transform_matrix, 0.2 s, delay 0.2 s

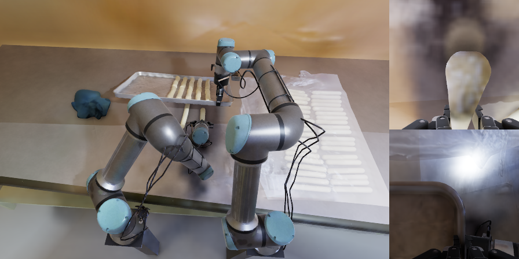R 593 -82 221, -31 1 -95, -95 3 31, 9. L 612 -6 24, 77 -2 -64, 3 100 0, 31. Camera -181 15 1080, 57 2 -82, 6 -100 2
right matrix: -0.036 -0.949 -0.314 0.593 -0.999 0.034 0.012 -0.082 0.000 0.314 -0.949 0.221; gripper: 0.009
left matrix: -0.641 0.031 0.767 0.612 0.021 1.000 -0.023 -0.006 -0.767 0.002 -0.641 0.024; gripper: 0.031

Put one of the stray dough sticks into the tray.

right matrix: -0.036 -0.949 -0.315 0.593 -0.999 0.034 0.012 -0.082 -0.001 0.315 -0.949 0.221; gripper: 0.000
left matrix: -0.638 0.032 0.769 0.611 0.018 0.999 -0.027 -0.008 -0.770 -0.003 -0.638 0.028
